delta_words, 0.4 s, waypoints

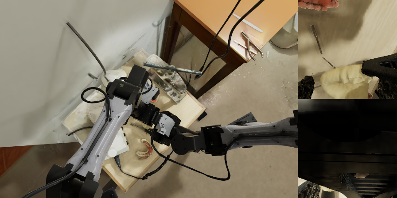R 13 701 53, -77 51 39, 45 0 89, 64. L -7 704 76, 31 94 -17, 84 -35 -40, 73. Camera 775, 0 98 20, 100 0 0

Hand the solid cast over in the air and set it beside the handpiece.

R right 0 tipaway 0 close 4 L left 2 up 9 near 1 tipaway 0 open 1
